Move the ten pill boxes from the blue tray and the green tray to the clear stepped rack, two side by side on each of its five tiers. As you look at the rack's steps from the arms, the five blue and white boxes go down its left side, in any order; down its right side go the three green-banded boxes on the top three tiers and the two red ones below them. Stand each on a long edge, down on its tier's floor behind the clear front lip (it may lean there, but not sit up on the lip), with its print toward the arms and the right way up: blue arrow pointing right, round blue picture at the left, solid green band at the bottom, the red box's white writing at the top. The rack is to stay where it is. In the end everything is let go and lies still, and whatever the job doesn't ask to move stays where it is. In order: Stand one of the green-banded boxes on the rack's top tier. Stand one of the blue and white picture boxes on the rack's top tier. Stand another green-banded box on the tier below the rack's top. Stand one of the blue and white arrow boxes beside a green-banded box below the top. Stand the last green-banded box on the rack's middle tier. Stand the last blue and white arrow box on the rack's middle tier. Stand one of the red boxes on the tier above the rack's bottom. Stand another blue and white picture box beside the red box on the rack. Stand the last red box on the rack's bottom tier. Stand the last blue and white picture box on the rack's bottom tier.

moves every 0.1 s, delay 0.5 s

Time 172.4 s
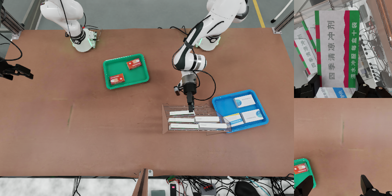C570 R354652329500600508400501495089e358594441 L559703300500501400536593500066e596606425

L492506503
L494504503
L496501503
L497499503
L498498503
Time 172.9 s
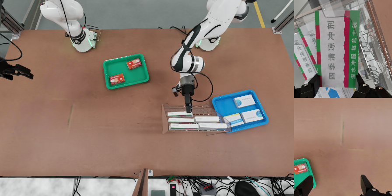C570 R354652329500600508400501495089e358594441 L556707300499501400536593500066e595608423

L498498504
L498498504
L498498504
L498498504
L498498504
